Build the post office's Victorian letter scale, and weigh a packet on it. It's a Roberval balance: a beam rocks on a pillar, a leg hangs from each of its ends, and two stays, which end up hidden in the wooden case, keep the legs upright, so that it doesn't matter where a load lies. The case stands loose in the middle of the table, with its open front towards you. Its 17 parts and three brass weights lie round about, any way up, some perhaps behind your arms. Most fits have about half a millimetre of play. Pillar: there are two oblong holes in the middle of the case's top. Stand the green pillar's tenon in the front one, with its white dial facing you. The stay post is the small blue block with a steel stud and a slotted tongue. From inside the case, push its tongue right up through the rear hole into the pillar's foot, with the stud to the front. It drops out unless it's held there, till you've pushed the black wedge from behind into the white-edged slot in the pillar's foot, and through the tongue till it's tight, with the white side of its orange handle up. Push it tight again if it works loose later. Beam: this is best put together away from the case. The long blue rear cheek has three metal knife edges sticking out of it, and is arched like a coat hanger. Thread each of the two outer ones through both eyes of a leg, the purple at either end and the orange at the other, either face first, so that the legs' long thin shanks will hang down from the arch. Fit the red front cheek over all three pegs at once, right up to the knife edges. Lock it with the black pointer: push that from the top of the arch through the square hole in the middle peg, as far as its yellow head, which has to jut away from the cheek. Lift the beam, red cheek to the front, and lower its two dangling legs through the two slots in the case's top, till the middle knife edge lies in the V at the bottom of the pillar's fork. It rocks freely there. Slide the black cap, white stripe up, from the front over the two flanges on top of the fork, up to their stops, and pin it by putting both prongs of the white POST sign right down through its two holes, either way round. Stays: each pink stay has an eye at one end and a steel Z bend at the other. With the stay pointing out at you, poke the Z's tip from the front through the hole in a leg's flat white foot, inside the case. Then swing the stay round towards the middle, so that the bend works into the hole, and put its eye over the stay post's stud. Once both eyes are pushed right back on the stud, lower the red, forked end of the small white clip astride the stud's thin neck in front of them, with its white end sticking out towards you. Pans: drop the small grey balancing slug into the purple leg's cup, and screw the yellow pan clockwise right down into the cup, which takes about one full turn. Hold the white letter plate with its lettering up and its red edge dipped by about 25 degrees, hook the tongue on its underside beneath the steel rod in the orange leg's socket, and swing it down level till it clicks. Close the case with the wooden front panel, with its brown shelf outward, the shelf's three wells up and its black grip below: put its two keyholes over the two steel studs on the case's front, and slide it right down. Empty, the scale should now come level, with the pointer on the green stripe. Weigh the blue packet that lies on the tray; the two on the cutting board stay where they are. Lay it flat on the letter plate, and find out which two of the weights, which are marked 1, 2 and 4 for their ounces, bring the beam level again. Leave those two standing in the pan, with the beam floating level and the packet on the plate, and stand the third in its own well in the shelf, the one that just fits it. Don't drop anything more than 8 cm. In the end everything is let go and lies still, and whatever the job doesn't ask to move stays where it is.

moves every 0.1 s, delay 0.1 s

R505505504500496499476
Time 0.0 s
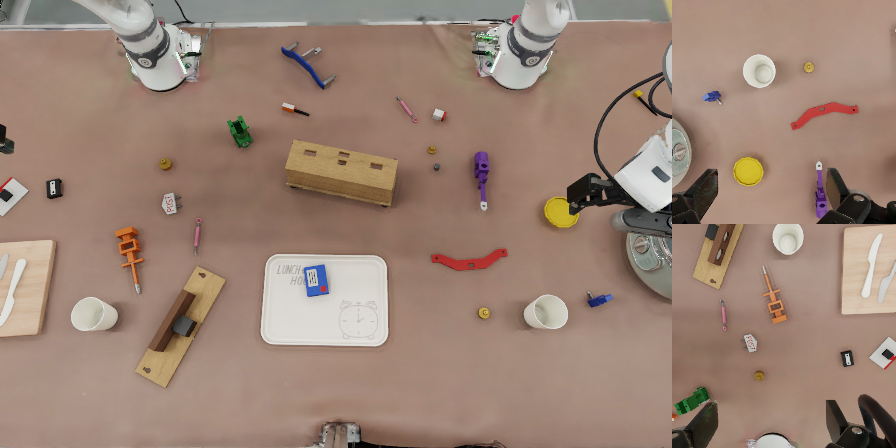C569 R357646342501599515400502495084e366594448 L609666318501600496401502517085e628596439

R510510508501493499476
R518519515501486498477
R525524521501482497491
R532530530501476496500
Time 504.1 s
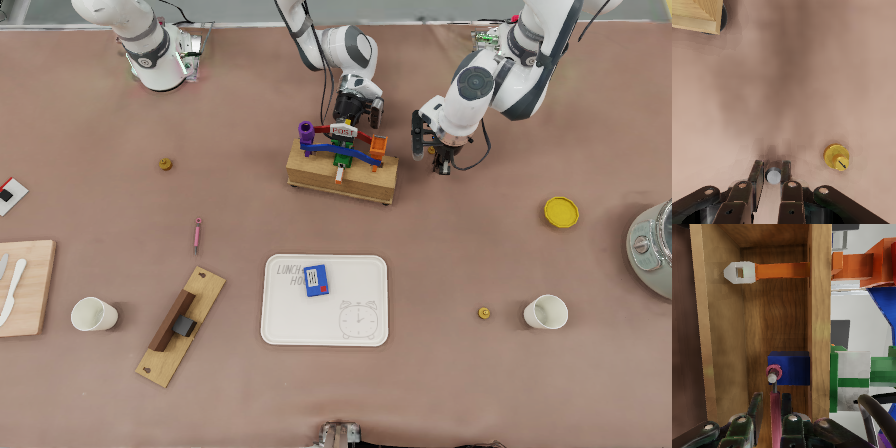C569 R496741386475509404500400491016e442640468 L566756388500600501504499600015e608598442

R506494525
R506492527
R507491526
R505492518
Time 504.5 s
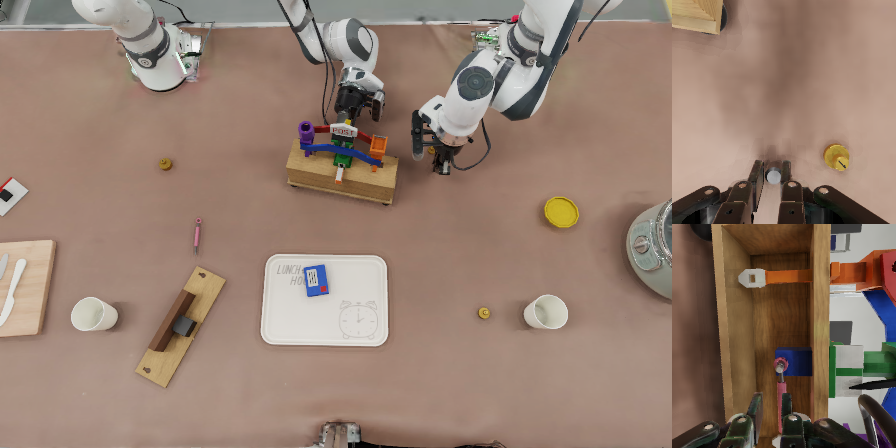C569 R497741393475510404499401490016e442639469 L566756388500600501504499600015e608598442

R501491514498502500500
R498490510499503499500
R497488509500503499500
R497487510500503498500
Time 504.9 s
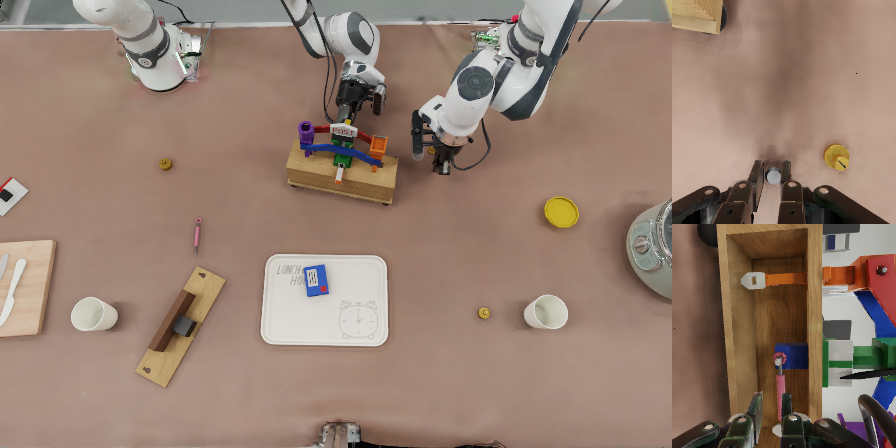C569 R498740396475510404499401490016e442639471 L566756388500600501504499600015e608598442

R495487510500503498500
R494487511
R493489510
R493491508
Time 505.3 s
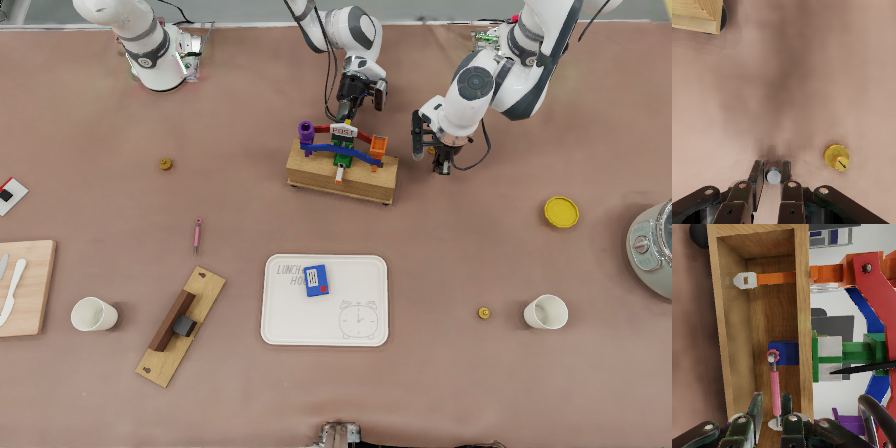C569 R498738397473512404496401488016e441637471 L566756388500600501504499600015e608598442

R494493506
R495494505
R495494505
R496494505
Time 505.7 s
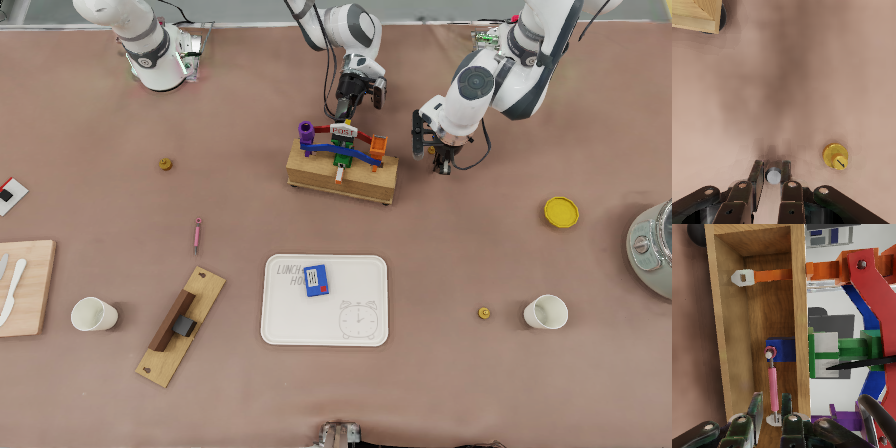C569 R497738398473513405496401488016e441636471 L566756388500600501504499600015e608598443

R496494505
R496494505
R496494505
R496494505
R497495504
R498496503
R499497500
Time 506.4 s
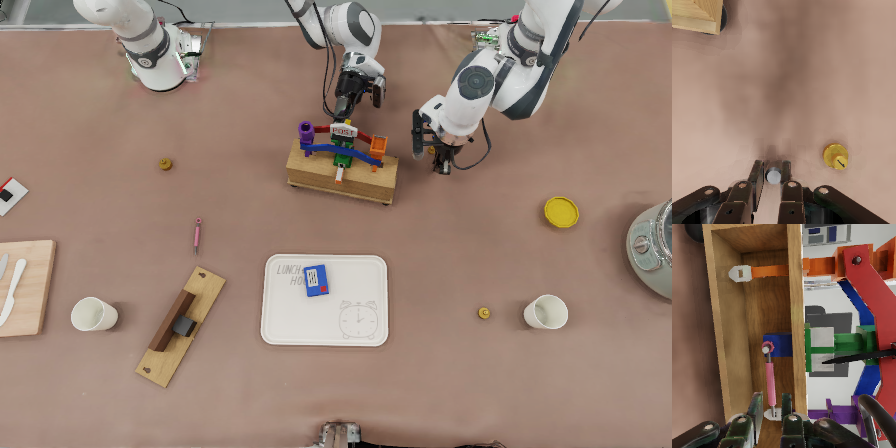C569 R496737399472512405496401489016e441636472 L566756388500600500504500600015e608598443

R500498498
R500499497
R500499497
R500500497
R500500497
R500500497
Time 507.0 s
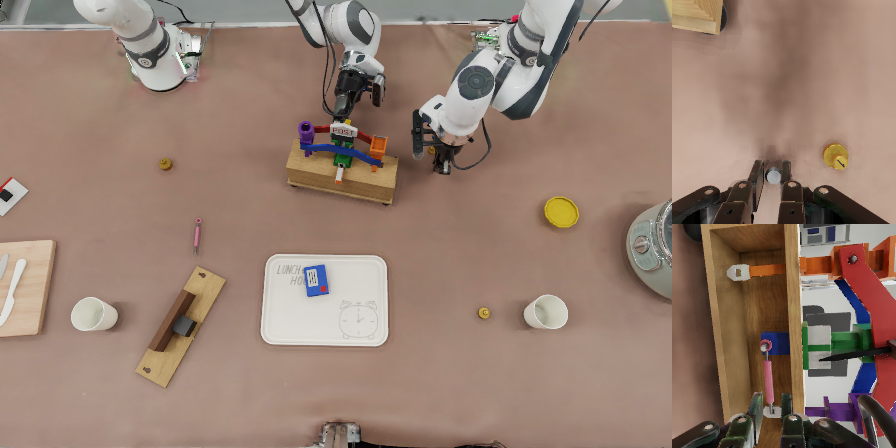C569 R496736400472511405496401489016e440635472 L566756388500600500504500600015e608598443

R501500498
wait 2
R492490505503503496540 L500496500
R483479511506506493540 L499492500
R481475512507506492540 L499491499
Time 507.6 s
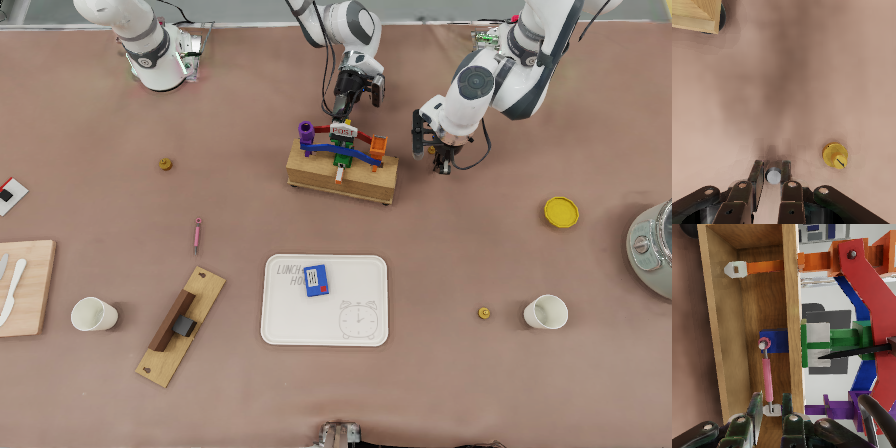C569 R495736400470512405495401489022e440634472 L566755388500600501505499600015e609598443

R477469514508506490531 L499488499
R473468516509507489520 L499486499
R471470516510507489509 L500485499
R468470515511508488500 L498482499
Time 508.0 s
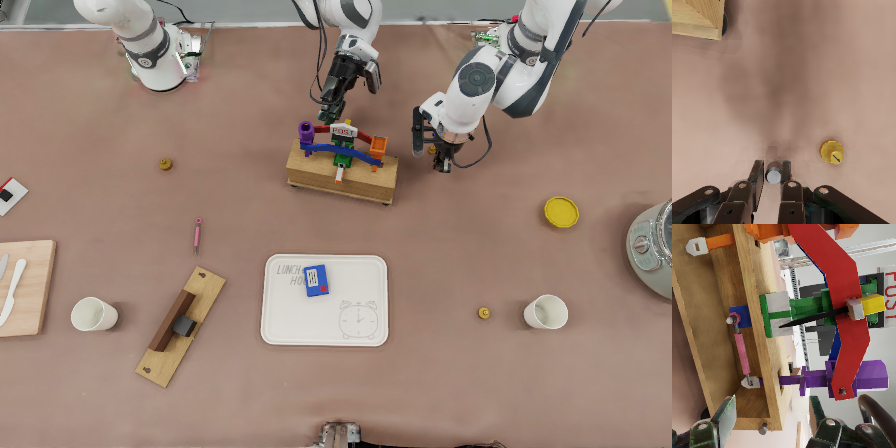C569 R488726404464521409484403484059e433623472 L566752388500600501506499600015e611597445

R467470513512508487500 L496479499
R470474510512508487500 L495479499
R466472508513509485500 L491472499
R462471507514511484500 L486466498
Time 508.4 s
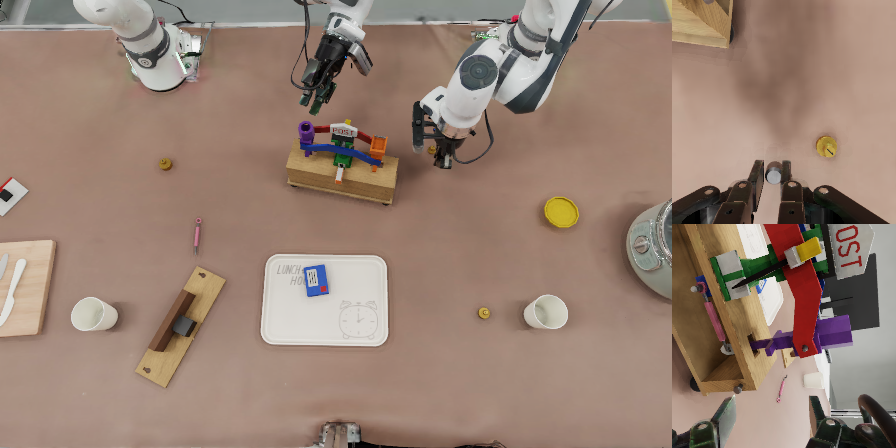C569 R477716409458536417469408476059e419609471 L565746389500600501506499600015e615594449

R460472504514511483500 L480459498499499500490
R460472502514511482500 L475454498
R470479500510508485500 L477463498
R471484496510508486500 L476463499
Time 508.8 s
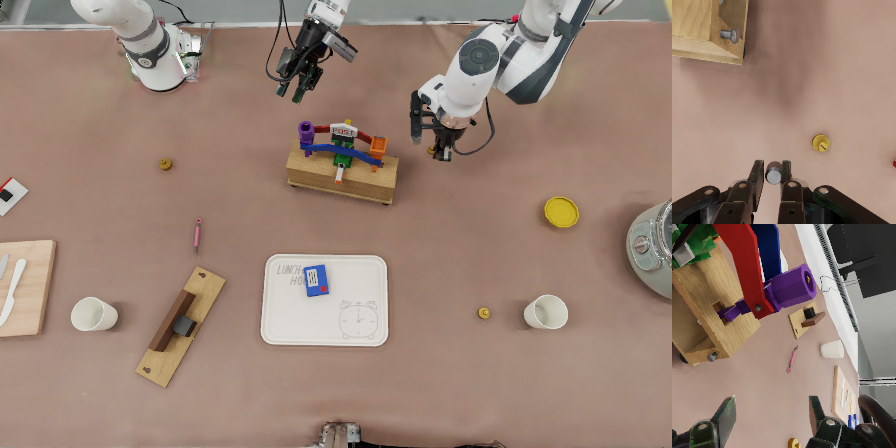C569 R466709411454551427454416471059e405600468 L562736388500600501506499600015e620593454

R472488493509508486500 L475463498500500500490
R476492492509508488500 L476465498
R474494485509508487500 L473462497
R473495481510509486500 L471460498
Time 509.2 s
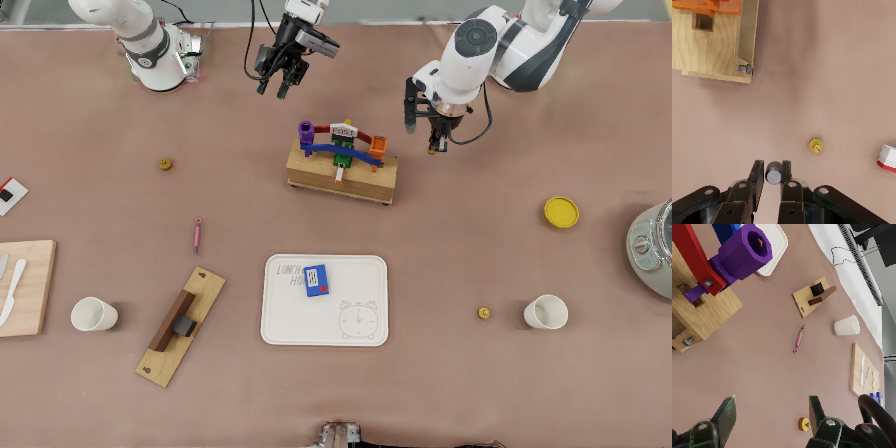C569 R457706410455563436441426469060e391594467 L557725388500600501507499600015e624591458

R476496481509508487500 L473463498
R475498477509508487500 L471461498500500500490
R474500474510508486500 L470460498
R477501474510506488500 L470463498
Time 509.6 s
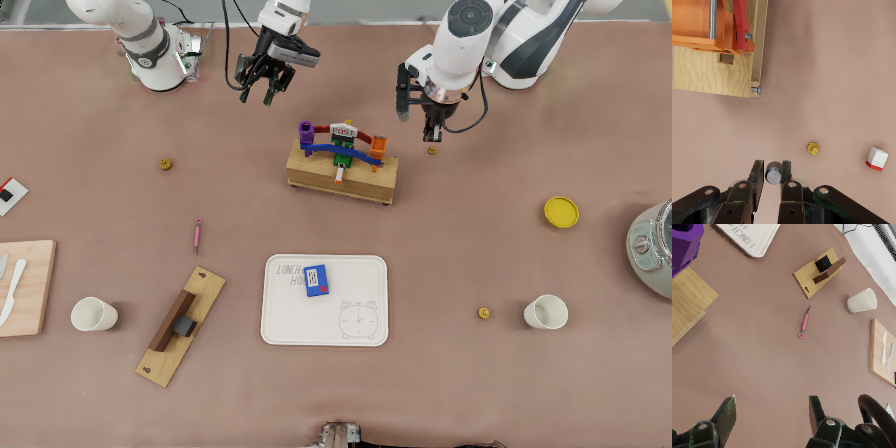C569 R448706405457573447429437470060e380592466 L552714388500600500508499600015e627591461

R476503469510506488500 L468462498
R476505466509507488500 L466461498501500500490
R477506466509507488500 L466462499
R477508463508506488500 L463462499
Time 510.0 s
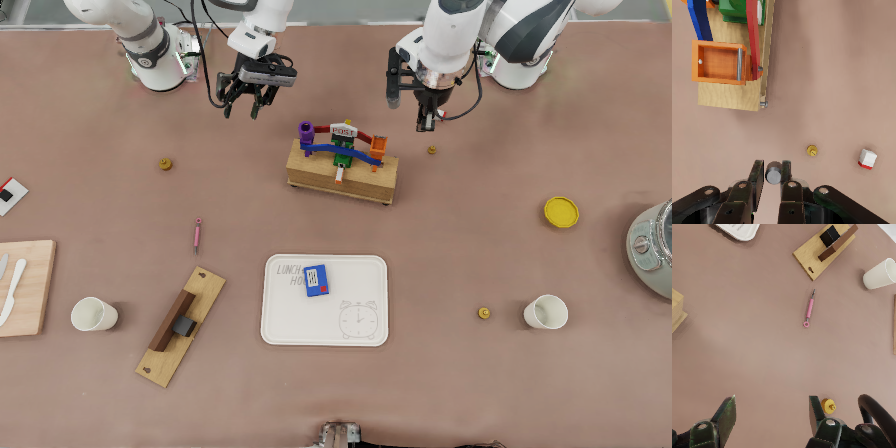C569 R439710397462583459419449472060e371591465 L546702387501600500509500600015e628591462

R478509462508506488500 L460462499501500500490
R479511460508506488500 L458463499
R486505469505503492500 L464475499
R487506467505503493500 L461479498502500500490
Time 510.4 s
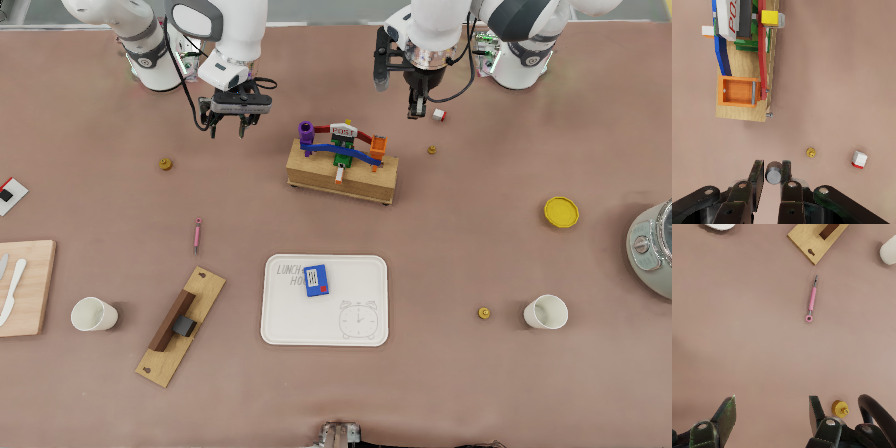C569 R430716387470591471410462477060e367591463 L538688388500600499510501599015e627591462

R487508465505503492500 L457481497502501500490
R485512459505504491500 L451478496503501500490
R487509463503503494500 L455485496
R486513460503503495500 L450487496503500500490
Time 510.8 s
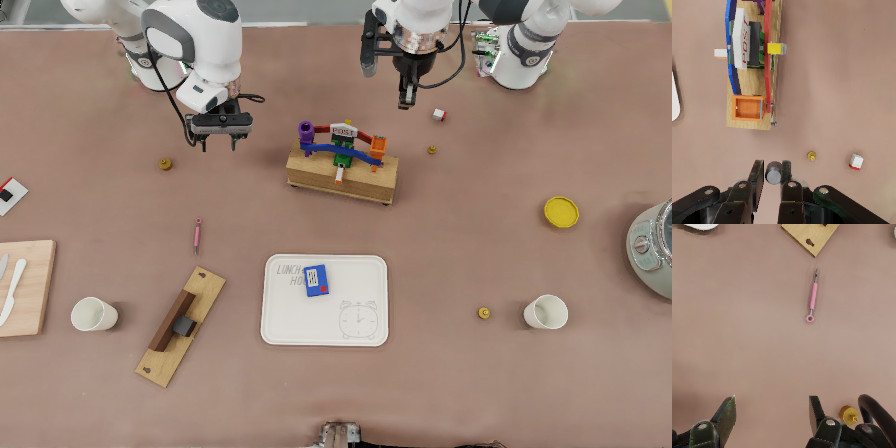C569 R426719381476594477406472480060e366591461 L533681387501600499512501599015e625591461

R488516458504503496500 L446490497503501500490
R486521452505503495500 L440488498504501500490
R488515456503502497500 L448493499504501500490
R487515451502502498500 L444499498504501501490
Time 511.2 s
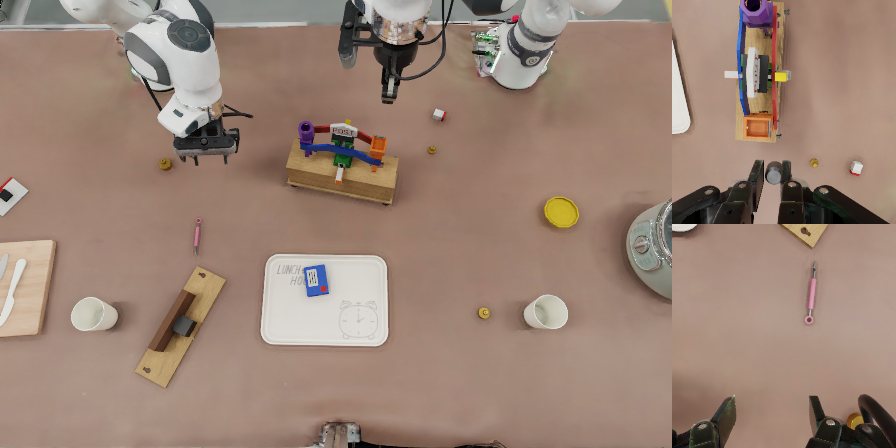C569 R420725374484598486403482484060e369592458 L522674387501600499514501599015e618592457

R488516449502502498500 L440505498504501501490
R486518445502503497500 L434508499504501501490
R488514451 L443509501504500501490
R486515450500501499500 L442515501504500501490
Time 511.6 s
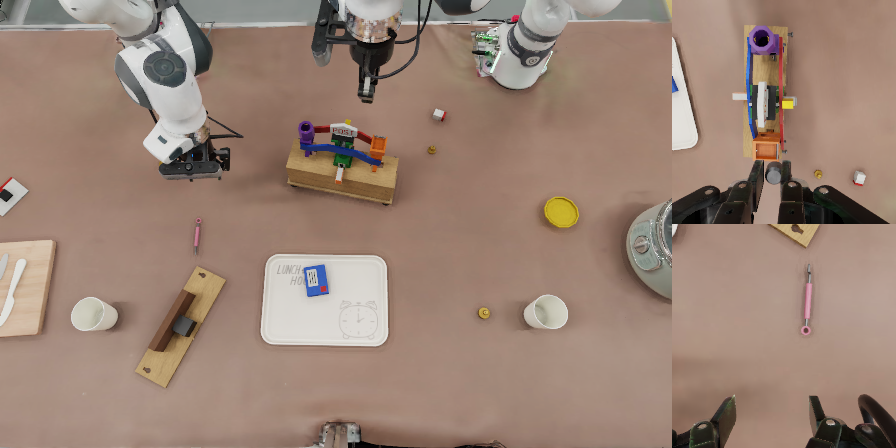C569 R416730366490599492401489490060e375593453 L512673385501600499516501599015e610595453

R487516451501501499500 L441521501504501501490
R486518448502501498500 L438524501504501501490
R483520445502501498500 L435529502504501500490
R483521445502501498500e533522461 L435533502504501500490
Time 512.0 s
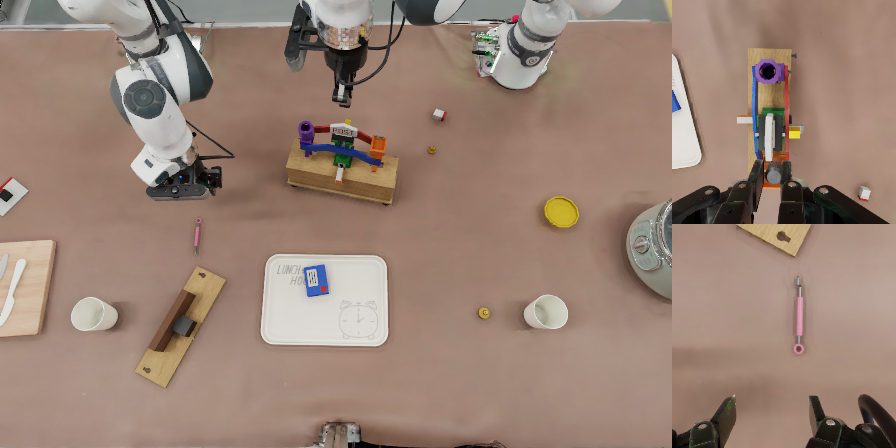C569 R413734359495600496400495494060e382595448 L502676385501600500517500599015e602598449

R487519452501500499500e527520464 L443531502504501500490
R491518457501500499500 L449531502504501501490
R494516463501499499500 L455528502504500501490
R496514466501499499500 L460525503503500501490
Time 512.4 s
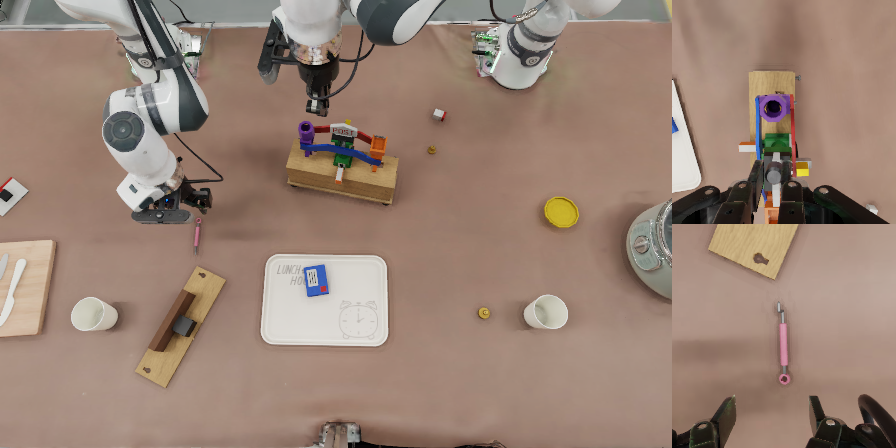C569 R408738350499600498400499499060e388599441 L491683384502600501519499598015e593604444

R499510472 L466520505503500501490
R499509476501497500500 L470520507
R500507479501497500500 L474521507
R500507480501496500500 L476522507
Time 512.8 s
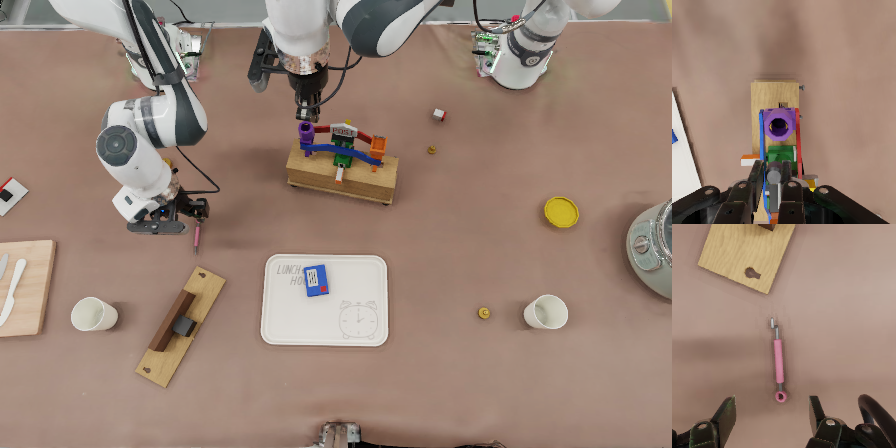C569 R406741346500600499400500501060e390601437 L487687384502600502519498598015e589607442

R500506480501496500500 L477522507
R500506482501496501500 L476520506
R501506483501496501500 L476520506
R502505484501496501500 L476521506
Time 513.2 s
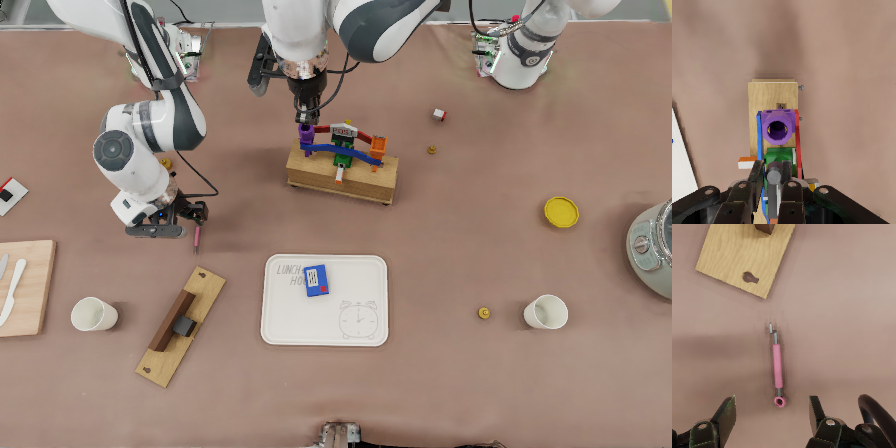C569 R406741345501600500400501501060e390602436 L487690384503600502519497598015e588608441

R502505485501496501500 L477522506
R502504485500496501500 L477520507
R501504485500496501500 L478518507
R501504485500496501500 L479516507
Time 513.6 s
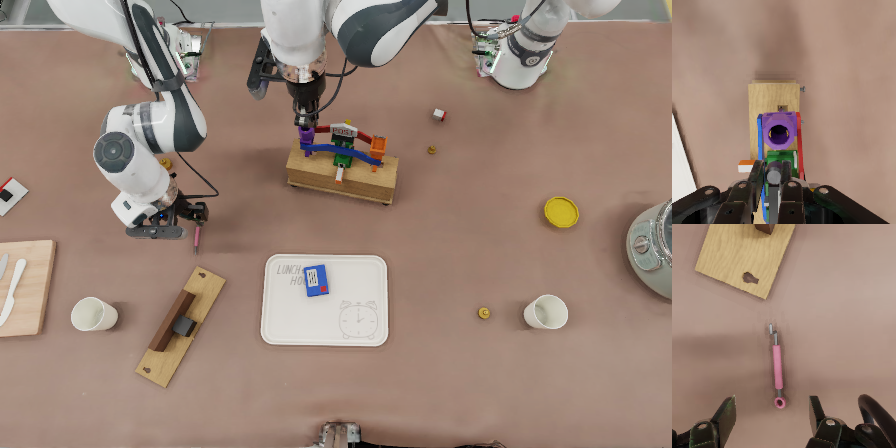C569 R406741344501600500400501501060e390602436 L486691383503600502519497598015e587609441

R501504485500496501500 L479514507
R501504485500496501500 L479514507
R501504485500496501500 L482513507
R501504487500497501500 L484510506
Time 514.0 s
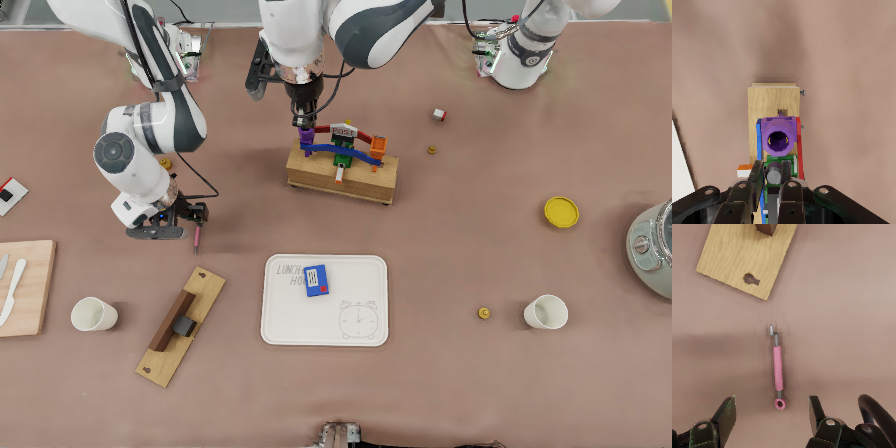C569 R406742343501600500400501499060e391603435 L485693384503600502519497598015e587609441

R501504490 L485508505
R501502494 L485507504
R502501498 L485507504
R502499499 L487507504
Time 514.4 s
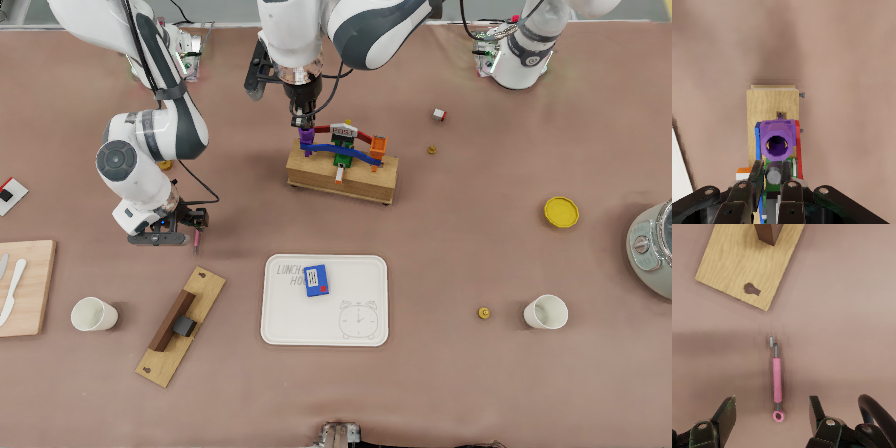C569 R406743341499600500400499498060e392604433 L484694385502600502519497598015e586609441

R502498500 L489506503
R501498500 L490505503
R501498500 L490505503
R501498500 L490505503
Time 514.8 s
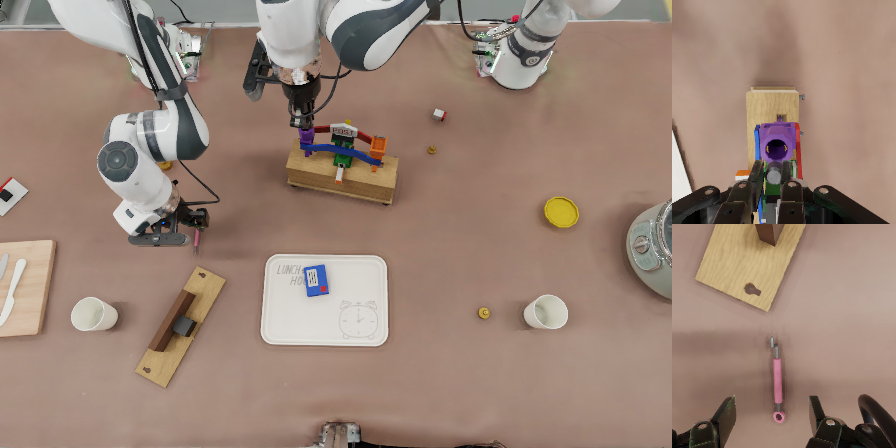C569 R406743341499600500400499498060e392604433 L483694385502600503519497598015e585610440

R501498500 L491504502
R501498500 L494503501
R501498500 L497502499
R501498500
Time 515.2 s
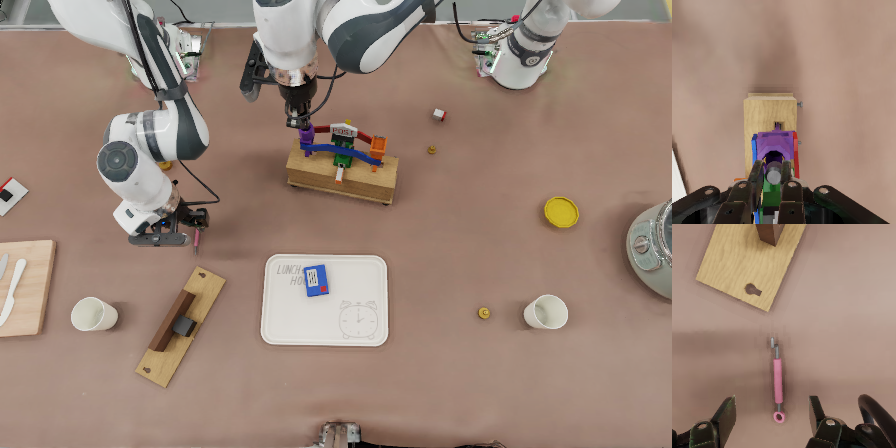C569 R406743341500600500400500498060e392604433 L481696386501600504519496598015e585611440

hold
hold
hold
hold
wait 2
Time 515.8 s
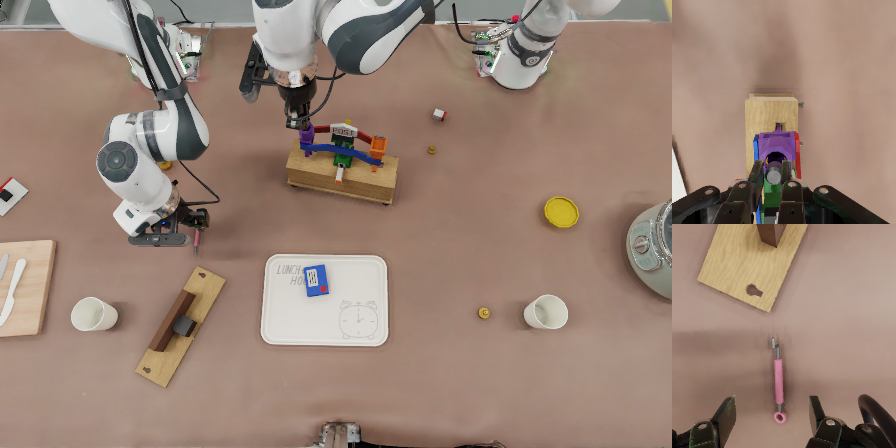C569 R406743340500600500400500498060e392604433 L481695385501600504519496598015e584611440

hold
L500502501498500500490
L500504502496500501490
L500505502496500500490
L503505502497500500490
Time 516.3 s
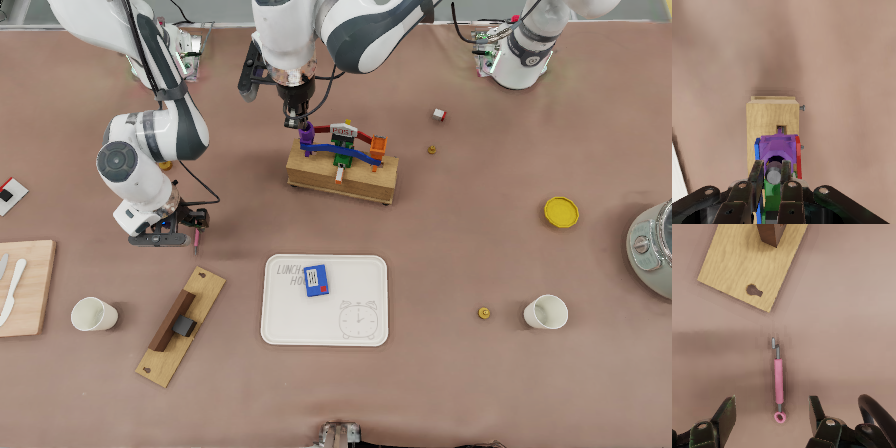C569 R406743340500600500400500498060e392604433 L479696386499600502519498598015e584611440

L507504501
L508502499
L509502498
L508501499
